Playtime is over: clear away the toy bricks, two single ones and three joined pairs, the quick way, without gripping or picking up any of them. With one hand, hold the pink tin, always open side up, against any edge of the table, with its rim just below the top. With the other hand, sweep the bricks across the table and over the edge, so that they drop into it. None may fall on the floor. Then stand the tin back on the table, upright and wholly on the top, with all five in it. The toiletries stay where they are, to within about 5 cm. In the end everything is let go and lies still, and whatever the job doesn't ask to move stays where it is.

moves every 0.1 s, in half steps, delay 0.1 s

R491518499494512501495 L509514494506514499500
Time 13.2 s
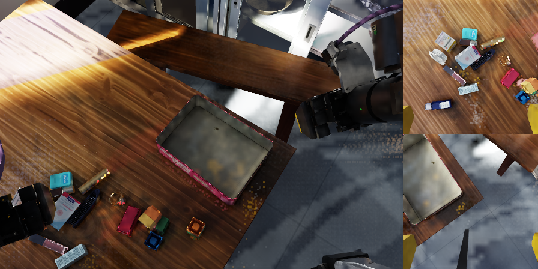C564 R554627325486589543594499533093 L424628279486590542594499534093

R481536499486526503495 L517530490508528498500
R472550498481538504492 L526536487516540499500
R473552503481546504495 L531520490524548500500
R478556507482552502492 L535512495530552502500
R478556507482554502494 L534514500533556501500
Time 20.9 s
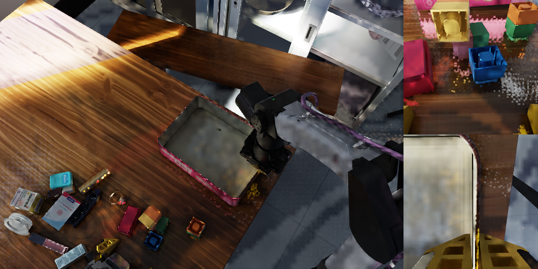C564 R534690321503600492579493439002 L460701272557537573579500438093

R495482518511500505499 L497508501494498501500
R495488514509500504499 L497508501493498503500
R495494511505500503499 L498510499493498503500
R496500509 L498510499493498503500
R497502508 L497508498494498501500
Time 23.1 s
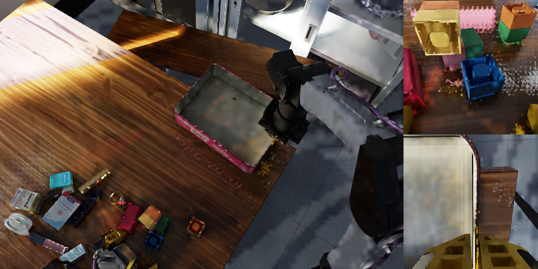C564 R546685341500600502579502439002 L464701276564541565572497431093

R567518547488492496499 L524492543504518501500
R564518542487492498499 L528492544504518501500
R564520542485492497499 L532492542504516501500
R564520542485492497499 L535492541504516501500
R563522539484492499499 L535490541504514501500
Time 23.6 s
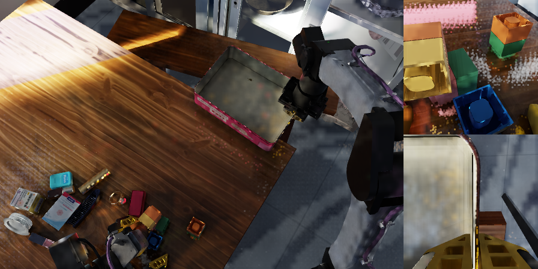C564 R558685356500600504580502441002 L472701282573541555562497421093

R564522537484492499499 L538490543504512501500
R565524536484492499499 L541490543507510500500
R558524528483494500499 L539488542507506500500
R554530523483494500499 L541488543507502500500
R550536520480494501499 L544488545507500500500
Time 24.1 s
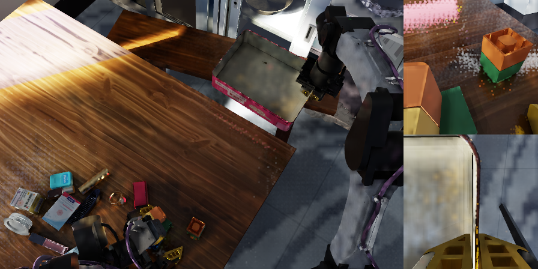C564 R570684370501600506582502443002 L481701286578541548553497415093

R537556506479494502499 L544488545507496500500
R527574492475496505499 L540488545507492500500
R509596470473498508499 L533488547506486499500
R499608463473498508499 L532488549507484497500
R494586467480498508499 L517488541507486497500
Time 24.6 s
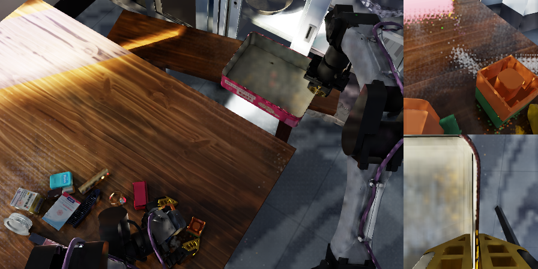C564 R576692375501600501583499444002 L491701291578541547553497415093

R491598464480500508499 L521488546506482499500
R487608466480500511499 L526490554504478498500
R485612465480500511499 L535494568506474499500
R483608461479500512499 L537496577504470498500
R478584458482500512499 L531498582503468499500
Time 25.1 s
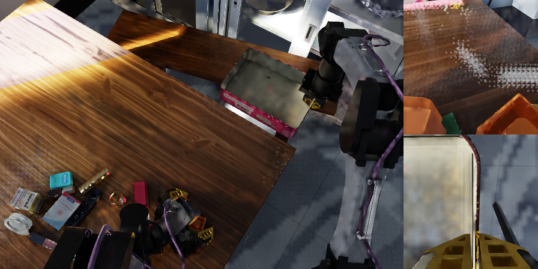C564 R576704372500600495583497445002 L498701298574541554559498419093

R475564458488500511499 L528502583500468500500
R472548453489500509499 L524504585500468500500
R470536452489500509499 L521506585498468499500
R476518464492502509499 L519506584498470499500
R478502480496502509499 L518504583497474501500
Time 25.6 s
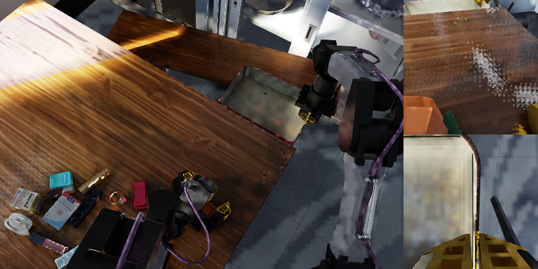C564 R575714366499599489583495445002 L506701312566539564570499429093

R479496485499502509499 L516504579499476502500
R478494482497502508499 L513504570499480502500
R478494480494502508499 L509504560499484502500
R479492478494502508499 L504504539499488502500
R481492482495502507499 L503504534499490502500
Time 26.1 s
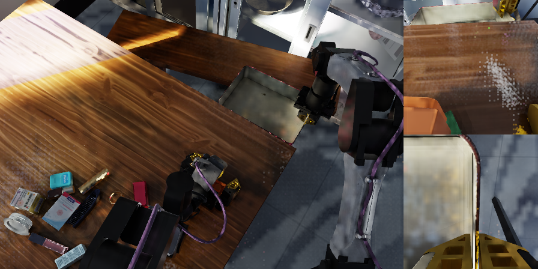C564 R574715366498599490583496445002 L510701325558539571578498437093

R487492484497500505499 L504504532501492503500
R492494490 L506504533502492501500
R498498492 L506504531502494501500
R500502493 L505504528502494501500
R501502491 L505502528
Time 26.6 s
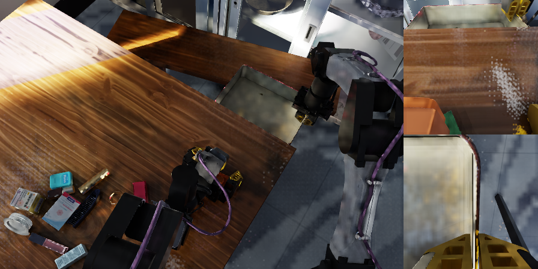C564 R572714365495599490583498445002 L511701329556539573580498440093

R501502491 L505502528501494503500
R501502491 L506502523
R500502493 L505504518
R500502493 L503502514
R500502493 L502502511
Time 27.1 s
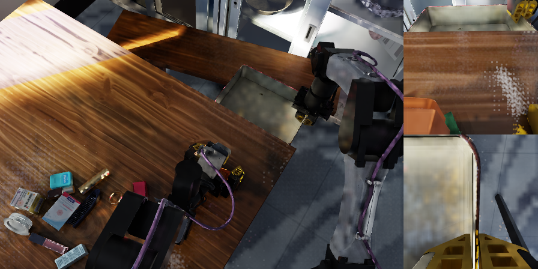C564 R572713365495599490583498445002 L512701332554540574581499442093

R500502493 L502502511
R500502493 L502502511
R500502493 L502502508
R500502493 L499502504
R500502493
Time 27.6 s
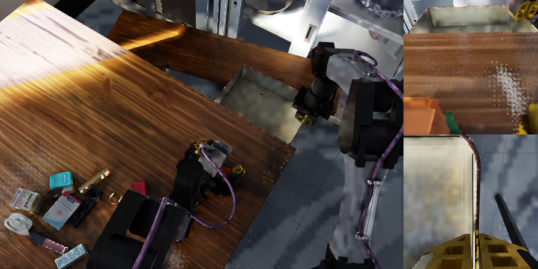C564 R572713365495599490583498445002 L512701333553540575582499442093

R502502494
R502502494
R502502494
R502502494
R502502494
R502502494
R500502493
R502502494
R502502494
R500502493
R499502494
R499502494 L513506519
R501502496 L526510540497498501500
R501502496 L539514559494498501500
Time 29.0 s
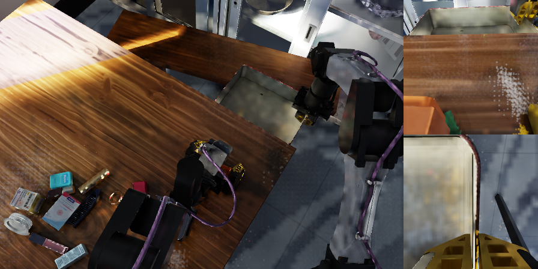C564 R572713365495599490583498444002 L513701336553539575582500442093

R501502496 L547518562489498502500
R499502494 L544520552487498505500
R499502494 L542524551487498505500
R501502496 L544524552487500505500
R501502496 L543526554488500504500
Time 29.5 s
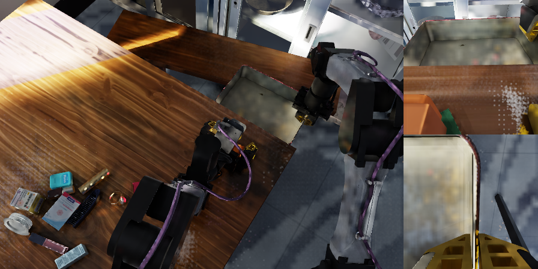C564 R572714365496599490583498444002 L523701350553538576582500442093

R501502496 L543526557487500505500
R498502496 L543526557487500505500
R498502496 L543528554487500505500
R499502497 L543528554487500505500
R501502496 L544528555487500505500
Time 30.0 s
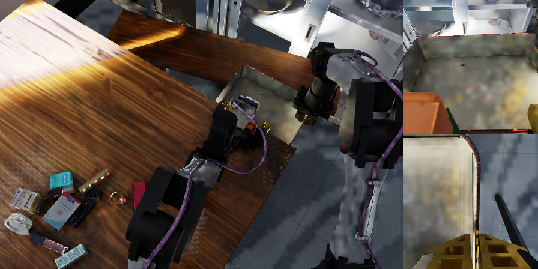C564 R573714365496599490583498444002 L532701365553538575582500442093

R501502496 L537528548487500505500
R499502497 L538518543488500504500
R498502496 L536508542491500503500
L529490532493500503500
L521470519499500502500
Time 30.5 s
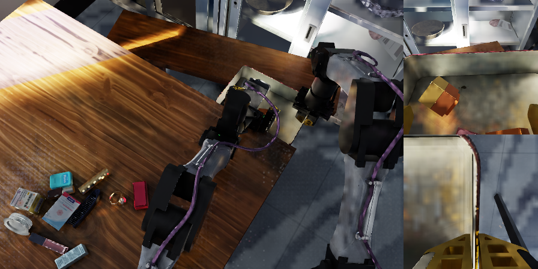C564 R573714365496599490583498444002 L539702378553541575582499442093

L507434500
L500402493507500497500
L486372478508500496500
L475346463509500497500
L482348477513502495500
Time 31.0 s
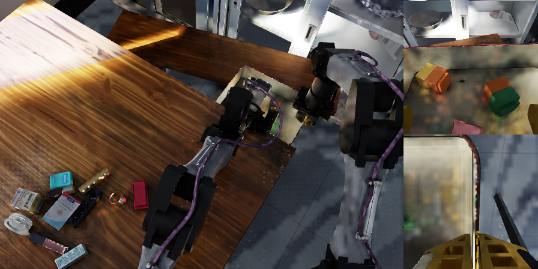C564 R573714365496599490583498444002 L539703375551548572582498443093

L492356497518502491500
L481372489517502493500
L461390465511502498500
L448386452511504498500
L440368456515504496500
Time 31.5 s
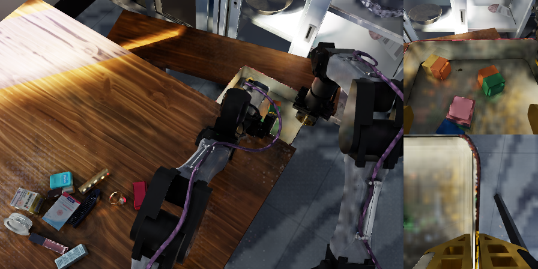C564 R573714365496599490583498444002 L535697367550552569582497443093

L455366481520504492500
L454376478520504492500
L452390467517506493500
L462402467516508494500
L458392469520508492500
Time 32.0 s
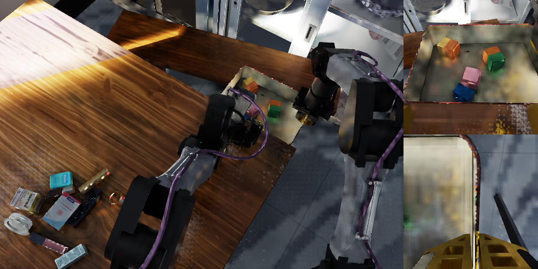C564 R573714365496599490583498444002 L524692358548556567583497444093

L454386465520508492500
L444388451519508494500
L459388471522508493500
L458392469522508493500
L455402459518510495500
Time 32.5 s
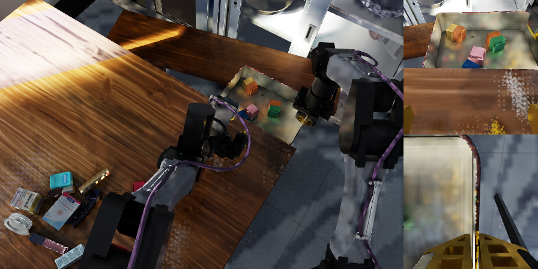C564 R573714365496599490583498444002 L514687349547558566582497444093

L444412444513510495500
L457412463516508494500
L457414460513508495500
L455424449511510498500
L445430432508510498500
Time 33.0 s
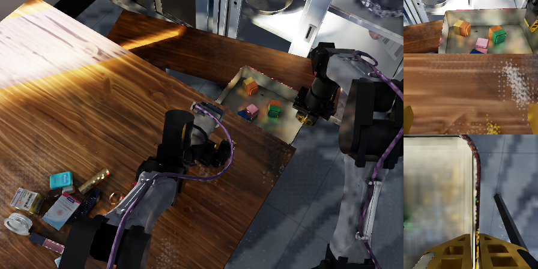C564 R573714365496599490583498444002 L504683341547559566582498443093

L455430449509508497500
L457430450509510497500
L456436445508510498500
L444442430506510499500
L458442444508510498500
